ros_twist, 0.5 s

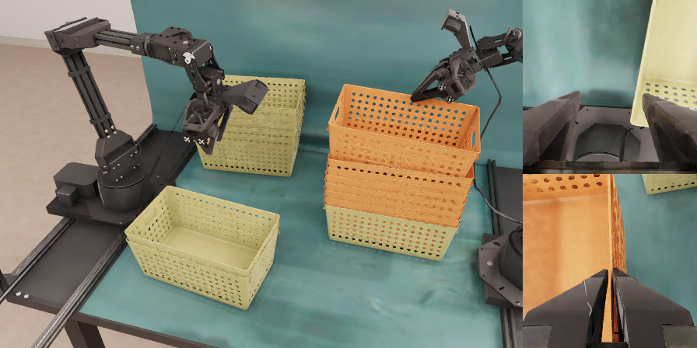R 165 -185 322, -4 80 -60, 99 -2 -10, 2. L -34 196 266, 11 -1 -99, -99 1 -11, 41. Camera -789 -166 807, 75 26 -60, 30 -95 -4

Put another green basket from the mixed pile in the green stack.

right_twist: {linear: {x: -0.001, y: 0.000, z: -0.066}, angular: {x: 0.00, y: 0.00, z: -0.01}}
right_gripper: {position: 0.000}
left_twist: {linear: {x: -0.107, y: 0.000, z: -0.027}, angular: {x: 0.01, y: 0.01, z: -0.07}}
left_gripper: {position: 0.041}
